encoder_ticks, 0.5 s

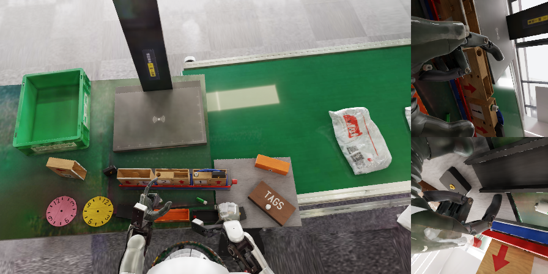R joints -2 -2 33 -97 76 26 27, 308 -93 22, 0 0 -100, 99 16 0, 58, tips 22 102 124, 22 172 124, 2 108 56, -15 114 66, -36 110 60. L joints 2 -10 -8 -85 -8 -4 -24, 369 125 183, 38 -92 11, -91 -39 -12, 92, tips 24 -93 133, 22 -200 119, 2 -109 60, -15 -115 69, -37 -114 64. Camera 73 -34 1300, 43 -1 -90, -3 -100 -1
2029,2031,2425,941,2913,2348,2351,58,22,102,124,22,172,124,2,108,56,-15,114,66,-36,110,60,2067,1932,1957,1076,1961,2003,1773,92,24,-93,133,22,-200,119,2,-109,60,-15,-115,69,-37,-114,64

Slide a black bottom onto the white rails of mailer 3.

2029,2031,2425,958,2914,2332,2348,17,22,104,123,23,168,124,2,108,56,-15,114,66,-36,110,60,2067,1932,1957,1076,1961,2003,1773,92,24,-93,133,22,-200,119,2,-109,60,-15,-115,69,-37,-114,64
